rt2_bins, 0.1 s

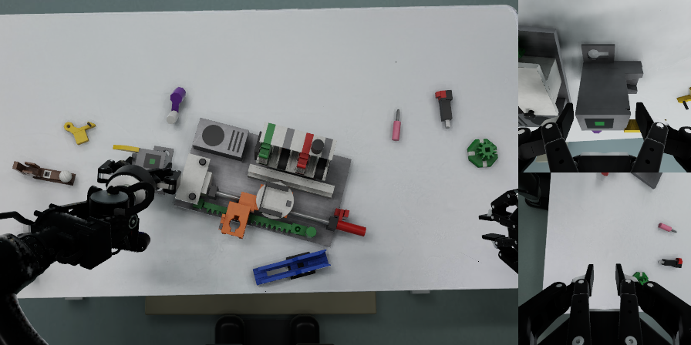R 310 -363 183, 22 26 -94, 95 15 26, 31. L 451 233 67, 49 -9 -87, 18 98 0, 74. Camera 186 27 1243, 21 0 -98, -1 -100 0

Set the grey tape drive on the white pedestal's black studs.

0 128 128 128 128 128 128 165 130 127 127 128 128 128 37
